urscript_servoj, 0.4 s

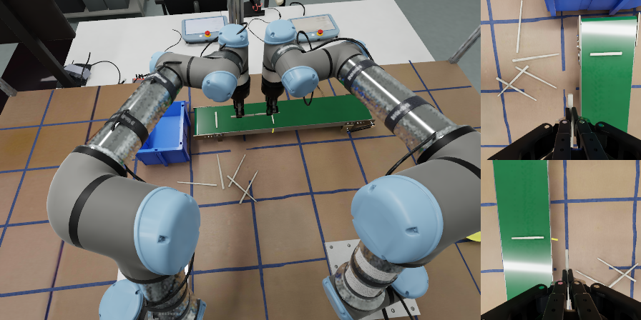R joints 105 -73 83 -102 -91 106, 564 -94 241, 0 0 -100, -100 1 0, 4. L joints -111 -113 -77 -80 90 -110, 564 19 243, 0 0 -100, 100 -1 0, 6. Camera 9 54 946, 46 -3 -89, -10 -100 -2
servoj([1.8247, -1.2772, 1.4526, -1.7718, -1.5825, 1.8516]) # right
rq_move(243) # right
servoj([-1.9446, -1.9637, -1.3501, -1.3920, 1.5782, -1.9248]) # left
rq_move(238) # left

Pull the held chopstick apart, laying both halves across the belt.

servoj([1.8181, -1.2831, 1.4586, -1.7742, -1.5824, 1.8445]) # right
rq_move(255) # right
servoj([-1.9378, -1.9557, -1.3573, -1.3901, 1.5789, -1.9196]) # left
rq_move(254) # left
